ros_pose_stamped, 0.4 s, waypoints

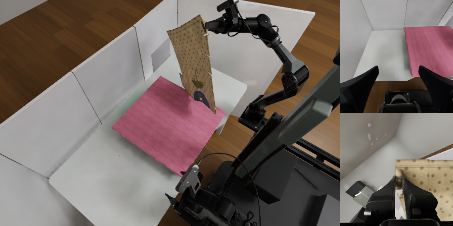R 313 -174 604, 61 78 14, 61 -35 -71, 12. L 99 306 261, 78 2 -63, 1 -100 -2, 100. Camera 10 463 1116, 31 -41 -86, -80 -60 0
right_pose: {position: {x: 0.3127, y: -0.1737, z: 0.6036}, orientation: {x: -0.655, y: -0.035, z: -0.497, w: 0.569}}
right_gripper: {position: 0.0117}
left_pose: {position: {x: 0.0994, y: 0.3064, z: 0.2605}, orientation: {x: -0.902, y: -0.002, z: -0.432, w: 0.010}}
left_gripper: {position: 0.0998}

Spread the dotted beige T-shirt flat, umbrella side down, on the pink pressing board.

right_pose: {position: {x: 0.3082, y: -0.1691, z: 0.6079}, orientation: {x: -0.646, y: -0.041, z: -0.492, w: 0.582}}
right_gripper: {position: 0.0000}
left_pose: {position: {x: 0.0994, y: 0.3063, z: 0.2606}, orientation: {x: -0.902, y: -0.002, z: -0.432, w: 0.010}}
